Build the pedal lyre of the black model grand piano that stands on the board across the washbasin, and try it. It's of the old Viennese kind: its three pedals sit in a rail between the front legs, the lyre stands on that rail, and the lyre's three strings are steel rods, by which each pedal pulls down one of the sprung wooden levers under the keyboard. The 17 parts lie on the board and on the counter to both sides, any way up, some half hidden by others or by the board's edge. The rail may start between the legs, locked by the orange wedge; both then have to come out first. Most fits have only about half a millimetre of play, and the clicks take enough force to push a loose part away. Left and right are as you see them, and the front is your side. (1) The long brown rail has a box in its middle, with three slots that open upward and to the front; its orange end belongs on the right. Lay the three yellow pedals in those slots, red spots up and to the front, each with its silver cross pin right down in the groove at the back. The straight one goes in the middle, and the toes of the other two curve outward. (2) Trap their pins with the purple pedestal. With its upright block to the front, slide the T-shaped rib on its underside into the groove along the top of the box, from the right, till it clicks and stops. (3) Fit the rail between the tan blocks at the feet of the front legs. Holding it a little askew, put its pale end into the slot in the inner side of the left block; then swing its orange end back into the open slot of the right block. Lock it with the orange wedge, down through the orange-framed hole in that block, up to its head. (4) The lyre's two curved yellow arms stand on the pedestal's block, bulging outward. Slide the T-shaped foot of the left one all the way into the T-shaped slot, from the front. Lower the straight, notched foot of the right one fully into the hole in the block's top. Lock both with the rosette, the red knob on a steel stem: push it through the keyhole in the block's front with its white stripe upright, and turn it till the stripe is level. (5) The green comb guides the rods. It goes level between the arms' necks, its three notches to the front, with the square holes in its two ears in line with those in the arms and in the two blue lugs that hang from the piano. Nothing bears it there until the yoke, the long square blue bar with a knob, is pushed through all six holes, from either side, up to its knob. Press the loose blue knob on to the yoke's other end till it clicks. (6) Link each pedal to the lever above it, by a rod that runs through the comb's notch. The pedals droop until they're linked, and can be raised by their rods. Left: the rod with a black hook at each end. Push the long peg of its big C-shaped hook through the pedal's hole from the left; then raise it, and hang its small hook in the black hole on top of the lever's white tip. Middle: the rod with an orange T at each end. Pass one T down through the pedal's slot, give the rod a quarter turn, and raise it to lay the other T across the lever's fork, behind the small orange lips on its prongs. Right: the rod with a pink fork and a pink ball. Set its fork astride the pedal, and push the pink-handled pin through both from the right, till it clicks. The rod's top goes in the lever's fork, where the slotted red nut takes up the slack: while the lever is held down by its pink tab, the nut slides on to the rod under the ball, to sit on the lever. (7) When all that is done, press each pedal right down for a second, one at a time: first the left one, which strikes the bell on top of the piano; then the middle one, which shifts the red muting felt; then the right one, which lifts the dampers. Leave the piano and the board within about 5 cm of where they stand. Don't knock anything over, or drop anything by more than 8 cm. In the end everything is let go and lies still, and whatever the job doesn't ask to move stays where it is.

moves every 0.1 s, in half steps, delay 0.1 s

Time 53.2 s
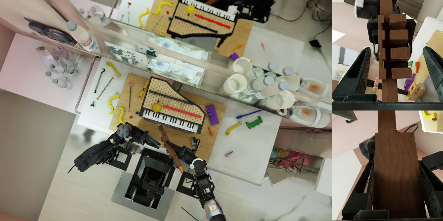C588 R499760219417513554493594466049 L490760218587493452490594467066

R482498502504494504490
R482496500504494504490
R480494498505492505490
R480494498505492505490
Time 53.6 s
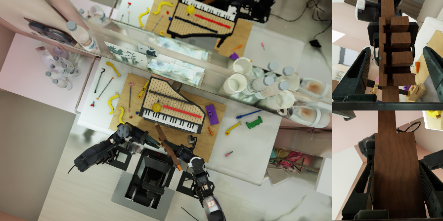C588 R496760220415510551492594467049 L490760218587493452490594467066

R482496500505494505490
R488496499502496504490
R492496497
R496496496
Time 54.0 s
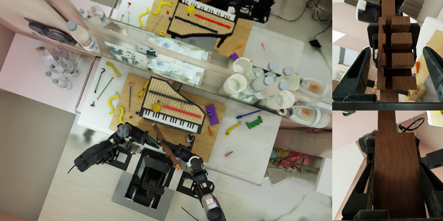C588 R494760221413508549491594469049 L491760218587493452490594467066

R496494496
R498494496
R496494496
R496494496
R498494496
R498494496
R498494498
R498494498
R498494498
R498492498
R498492496
R498492496
R498492498
R498494498
R498494498
R498494498
R498492498
R498492498
R498494498
R498494498
R498494498
R498494498
R498494498 L510500497
R498496498 L517498494
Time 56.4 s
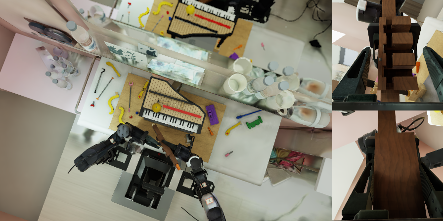C588 R494760220413508549491594469049 L491759218587493452490594468066

R498498498 L523500491
L523500491498502502500
L521502493
L512502497
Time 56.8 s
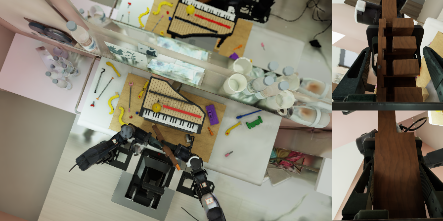C588 R494760220413507549491595469049 L495759216587492451490594468066

L509502495
L511500495
L513500494
L513502494
